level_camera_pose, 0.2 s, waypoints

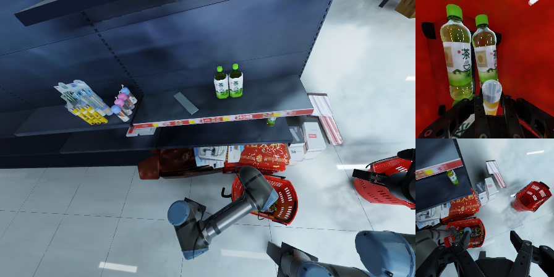R 459 574 134, 18 89 41, 92 0 -40, 87. L 189 1480 152, -20 96 -22, -19 -26 -95, 34. Camera 1596, -16 84 52, 98 19 0
R615643283518589541592500460087 L547870288480596478481474405034

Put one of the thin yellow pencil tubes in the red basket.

R615643283518589541592500460088 L547870288480595478481474405014
